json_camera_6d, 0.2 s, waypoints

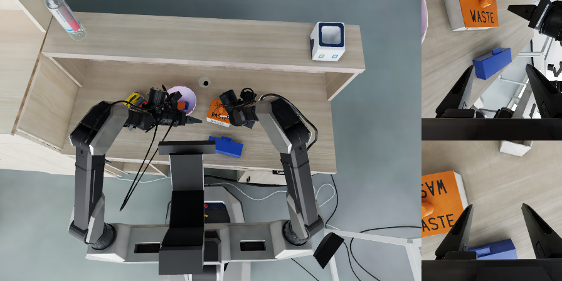R 140 -95 987, 26 -10 96, 89 41 -20, 66. L -66 -75 930, 84 7 54, 54 4 -84, 69. Camera 1002, -1 -30 -95
{"right": {"position": [0.140, -0.095, 0.987], "rotation": [0.371, -0.908, -0.196, 0.890, 0.408, -0.203], "gripper": 0.066}, "left": {"position": [-0.066, -0.075, 0.930], "rotation": [0.082, -0.997, 0.009, 0.536, 0.037, -0.843], "gripper": 0.069}}

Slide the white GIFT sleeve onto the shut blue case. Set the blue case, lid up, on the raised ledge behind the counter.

{"right": {"position": [0.169, -0.114, 1.006], "rotation": [0.362, -0.811, -0.459, 0.846, 0.493, -0.205], "gripper": 0.067}, "left": {"position": [-0.056, -0.055, 0.945], "rotation": [0.238, -0.947, -0.215, 0.427, 0.301, -0.853], "gripper": 0.074}}
